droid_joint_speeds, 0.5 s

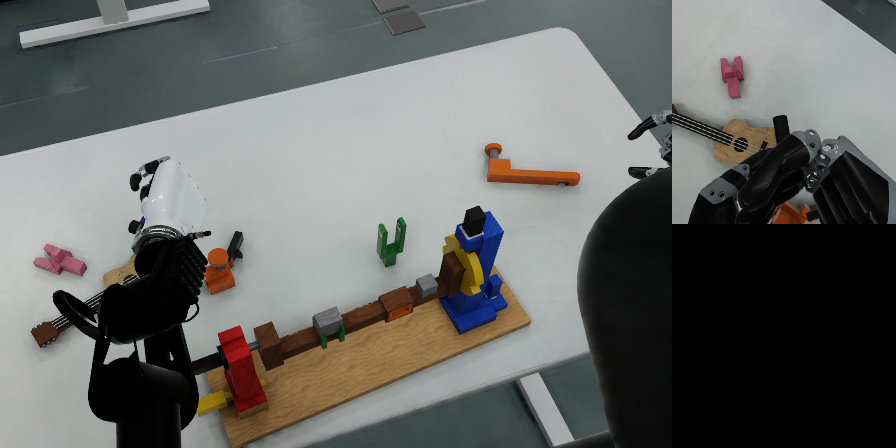R joints 61 -75 -18 95 -24 -33 32, 442 -318 204, 43 90 -7, 89 -41 20, 40, tips -46 119 180, -50 180 197, -52 124 145, -72 130 134, -91 136 124. L joints -32 -2 -85 -70 -132 -4 -30, 574 260 101, 39 33 -86, 70 -72 4, 27, tips 52 112 185, 55 176 196, 55 125 144, 76 130 135, 96 133 126. Camera -14 172 858, 56 -15 -82, -26 -97 0

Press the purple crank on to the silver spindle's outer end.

[0.00, 0.00, 0.00, 0.00, 0.00, 0.00, 0.00, 0.53, 0.000, 0.000, 0.000, 0.000, 0.000, 0.000, 0.000, 0.000, 0.000, 0.000, 0.000, 0.000, 0.000, 0.000, 0.000, 0.15, 0.07, 0.10, -0.29, -0.08, -0.25, 0.01, 1.00, 0.000, 0.000, 0.000, 0.000, 0.000, 0.000, 0.000, 0.000, 0.000, 0.000, 0.000, 0.000, 0.000, 0.000, 0.000]
